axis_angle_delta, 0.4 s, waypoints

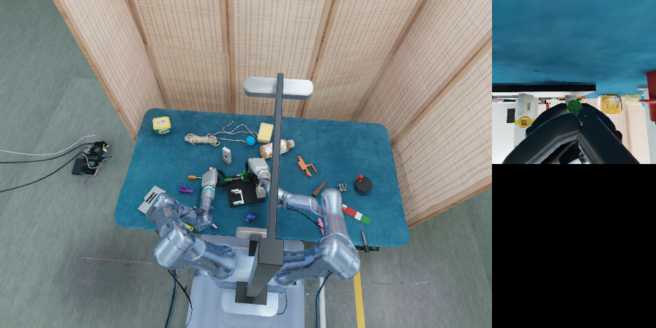R 452 52 62, -19 68 -71, 96 27 0, 15, tips -28 100 105, -50 113 131, -52 87 95, -55 85 65, -70 83 53. L 424 158 28, 30 -83 -47, 94 33 2, 16, tips 19 102 111, 43 111 135, 38 76 82, 48 74 63, 62 70 51. Camera -155 32 1297, 47 2 -88, 8 -100 2

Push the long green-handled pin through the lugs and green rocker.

right position: 0.0 0.0 0.0; rotation: 0.10 -0.12 -0.99 0.2; gripper: 0.0; thumb: 0.0 0.0 0.0; index: 0.0 0.0 0.0
left position: 0.1 -0.6 0.0; rotation: -1.00 0.00 -0.09 0.4; gripper: 0.0; thumb: 0.0 0.0 0.0; index: 0.0 0.0 0.0; little: 0.0 0.0 0.0
